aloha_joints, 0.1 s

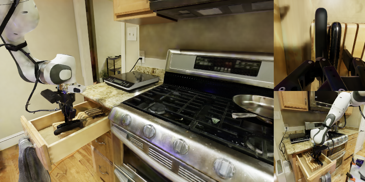R joints 11 20 5 -134 5 149 31, 463 152 -83, -12 5 -99, 33 94 1, 33. Camera 33 -414 320, 87 35 -34, 38 -93 2
[0.199, 0.343, 0.093, -2.346, 0.088, 2.601, 0.535, 0.37]

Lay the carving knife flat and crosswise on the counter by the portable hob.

[0.214, 0.352, 0.079, -2.349, 0.071, 2.625, 0.578, 0.33]
